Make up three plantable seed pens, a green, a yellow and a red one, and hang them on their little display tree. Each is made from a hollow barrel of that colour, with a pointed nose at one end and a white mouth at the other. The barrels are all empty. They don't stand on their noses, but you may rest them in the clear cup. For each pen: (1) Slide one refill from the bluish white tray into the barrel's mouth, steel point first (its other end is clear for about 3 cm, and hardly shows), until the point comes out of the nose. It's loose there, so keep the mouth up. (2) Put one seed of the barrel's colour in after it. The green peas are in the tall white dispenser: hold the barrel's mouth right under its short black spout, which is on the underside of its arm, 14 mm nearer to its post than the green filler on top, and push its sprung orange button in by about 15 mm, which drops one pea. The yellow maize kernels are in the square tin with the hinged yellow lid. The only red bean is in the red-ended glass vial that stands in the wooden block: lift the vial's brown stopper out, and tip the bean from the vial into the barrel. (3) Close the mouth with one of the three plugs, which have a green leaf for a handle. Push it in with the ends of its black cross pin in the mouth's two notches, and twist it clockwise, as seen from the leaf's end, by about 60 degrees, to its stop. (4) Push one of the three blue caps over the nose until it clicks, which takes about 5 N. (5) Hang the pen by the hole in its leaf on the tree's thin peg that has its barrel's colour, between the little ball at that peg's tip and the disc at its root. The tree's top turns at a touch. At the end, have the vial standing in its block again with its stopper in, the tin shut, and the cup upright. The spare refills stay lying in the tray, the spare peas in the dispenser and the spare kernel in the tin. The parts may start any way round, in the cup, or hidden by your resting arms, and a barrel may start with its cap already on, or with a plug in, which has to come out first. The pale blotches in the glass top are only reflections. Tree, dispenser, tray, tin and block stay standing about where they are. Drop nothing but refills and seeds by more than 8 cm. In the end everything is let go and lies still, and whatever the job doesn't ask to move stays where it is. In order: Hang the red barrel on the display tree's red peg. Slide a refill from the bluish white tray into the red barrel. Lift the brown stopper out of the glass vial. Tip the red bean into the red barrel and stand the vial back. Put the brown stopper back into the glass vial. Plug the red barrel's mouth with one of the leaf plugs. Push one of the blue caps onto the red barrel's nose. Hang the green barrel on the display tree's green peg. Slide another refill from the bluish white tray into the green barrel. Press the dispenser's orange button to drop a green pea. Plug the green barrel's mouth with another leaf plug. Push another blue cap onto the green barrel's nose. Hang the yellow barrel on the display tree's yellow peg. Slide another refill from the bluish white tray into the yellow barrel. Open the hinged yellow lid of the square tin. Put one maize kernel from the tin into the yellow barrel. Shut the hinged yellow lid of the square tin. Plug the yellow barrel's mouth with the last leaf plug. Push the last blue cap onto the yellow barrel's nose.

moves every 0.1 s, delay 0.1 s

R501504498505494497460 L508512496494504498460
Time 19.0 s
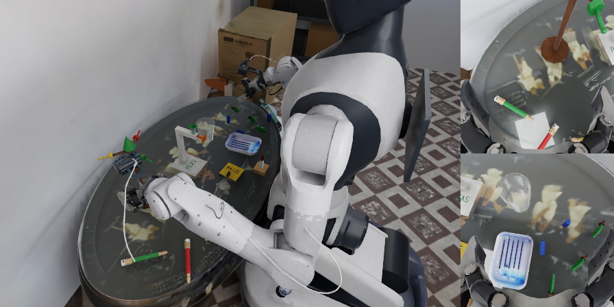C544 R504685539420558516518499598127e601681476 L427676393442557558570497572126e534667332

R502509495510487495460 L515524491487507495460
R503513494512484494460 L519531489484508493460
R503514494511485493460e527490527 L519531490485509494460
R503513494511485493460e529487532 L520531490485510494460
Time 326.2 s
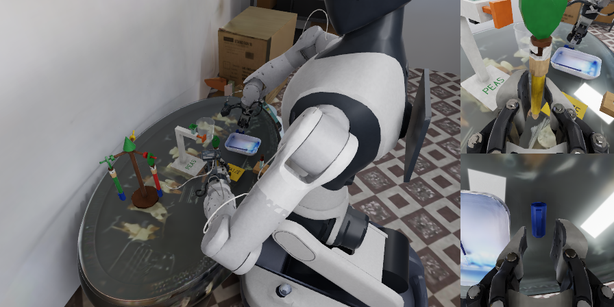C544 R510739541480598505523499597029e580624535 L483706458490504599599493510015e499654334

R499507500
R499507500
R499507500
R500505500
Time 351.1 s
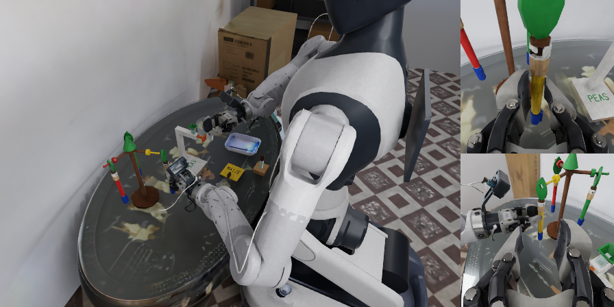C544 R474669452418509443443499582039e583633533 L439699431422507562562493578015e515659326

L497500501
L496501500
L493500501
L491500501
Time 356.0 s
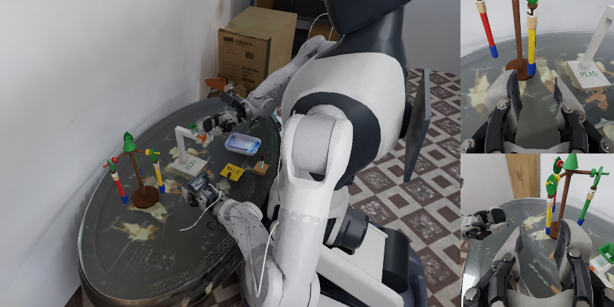C544 R474669452418509443443499582039e583633533 L459698414422507562562492578039e525652310

L503499498
hold
hold
hold
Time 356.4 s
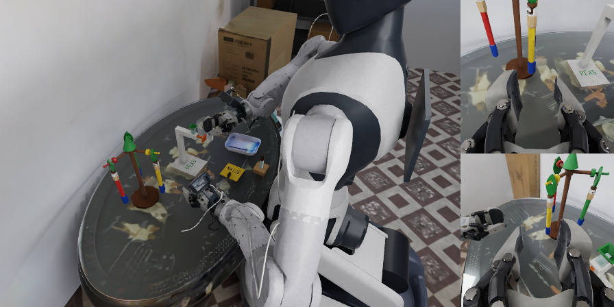C544 R474669452418509443443499582039e583633533 L459698413422507562562492578039e526651310

hold
hold
hold
hold
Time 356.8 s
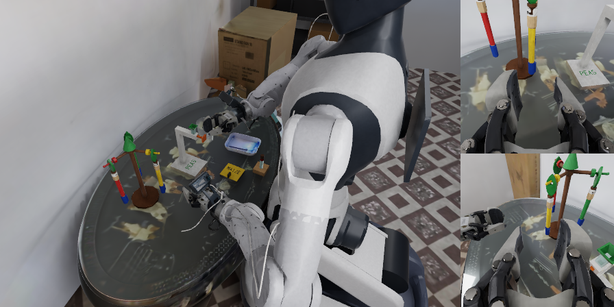C544 R474669452418509443443499582039e583633533 L460698413422507562562493578039e526651310

hold
hold
hold
hold
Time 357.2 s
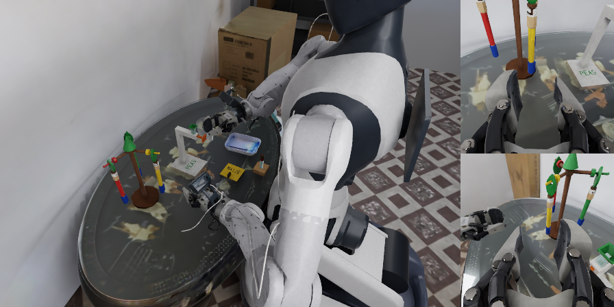C544 R474669452418509443443499582039e583633533 L460698413422507562562493578039e526651310

hold
hold
hold
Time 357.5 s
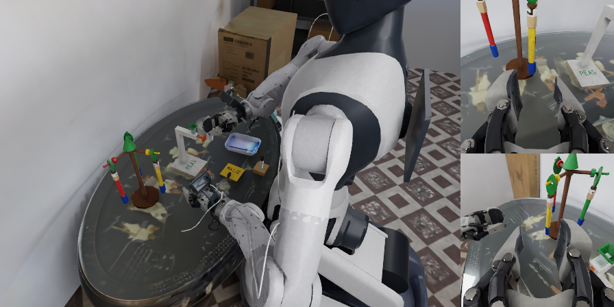C544 R474669452418509443443499582039e583633533 L460698413422507562562493578039e526651310

hold
hold
hold
hold
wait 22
done
